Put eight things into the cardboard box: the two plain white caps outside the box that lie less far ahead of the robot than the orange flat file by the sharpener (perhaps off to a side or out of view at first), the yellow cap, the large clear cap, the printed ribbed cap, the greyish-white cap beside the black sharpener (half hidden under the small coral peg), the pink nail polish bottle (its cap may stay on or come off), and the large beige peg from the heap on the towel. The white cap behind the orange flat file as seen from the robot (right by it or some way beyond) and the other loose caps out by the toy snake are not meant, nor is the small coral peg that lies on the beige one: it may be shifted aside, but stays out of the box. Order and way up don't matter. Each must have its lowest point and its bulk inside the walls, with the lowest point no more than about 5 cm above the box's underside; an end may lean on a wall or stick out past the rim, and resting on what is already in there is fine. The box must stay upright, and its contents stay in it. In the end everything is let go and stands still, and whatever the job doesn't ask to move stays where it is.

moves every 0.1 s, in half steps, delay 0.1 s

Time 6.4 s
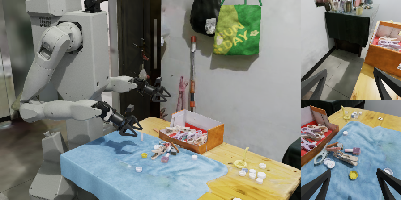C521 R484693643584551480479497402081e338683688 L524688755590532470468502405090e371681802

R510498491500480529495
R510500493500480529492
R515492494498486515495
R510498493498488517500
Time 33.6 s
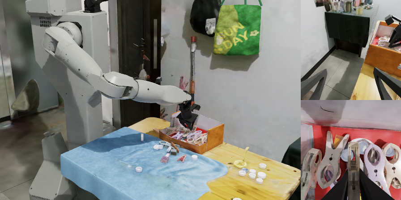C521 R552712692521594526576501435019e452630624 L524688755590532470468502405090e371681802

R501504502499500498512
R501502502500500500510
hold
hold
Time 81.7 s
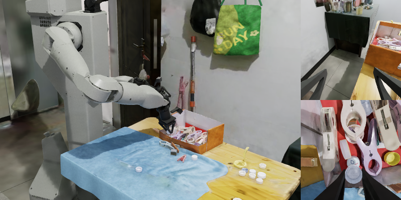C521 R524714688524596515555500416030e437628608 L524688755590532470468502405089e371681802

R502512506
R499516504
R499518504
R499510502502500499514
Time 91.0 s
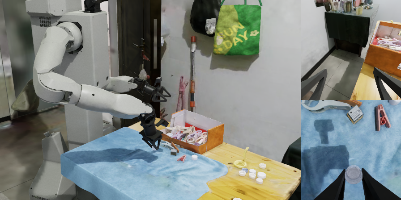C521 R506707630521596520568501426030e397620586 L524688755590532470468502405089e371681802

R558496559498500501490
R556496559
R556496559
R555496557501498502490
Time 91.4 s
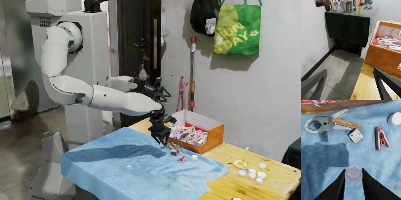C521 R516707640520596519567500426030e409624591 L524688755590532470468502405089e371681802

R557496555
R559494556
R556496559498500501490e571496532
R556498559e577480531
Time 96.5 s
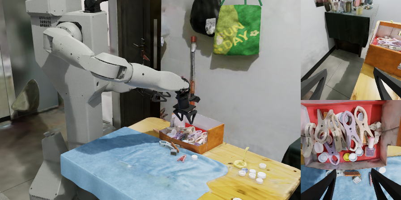C521 R545690670517597517568500427065e448604607 L524688755590532470468502405089e371681802

hold
hold
hold
hold
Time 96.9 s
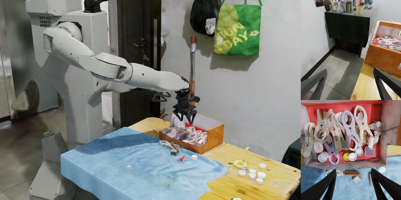C521 R545690669517597517568500427065e448604607 L524688755590532470468502405089e371681802

hold
hold
hold
hold
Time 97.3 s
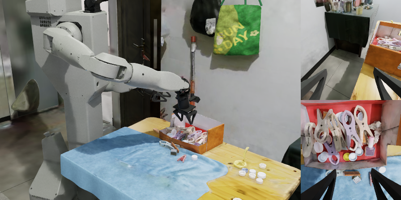C521 R545690669517597517568500427065e448604607 L524688755590532470468502405089e371681802

done
